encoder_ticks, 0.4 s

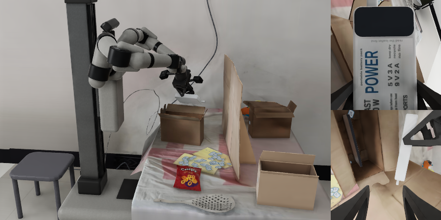R joints -76 62 -71 -125 -13 -19 -45, 357 5 299, 14 53 -83, 23 80 55, 43. L joints -50 81 -62 -119 94 35 -30, 358 132 208, 15 -82 -55, -45 -55 71, 69. Camera 450 -1750 826, -10 93 -34, 99 11 0
1186,2753,1235,622,1896,1827,1534,43,1483,2968,1340,698,3114,2450,1712,69

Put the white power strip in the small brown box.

1187,2753,1235,622,1895,1827,1536,44,1472,2983,1299,627,3247,2404,1814,28
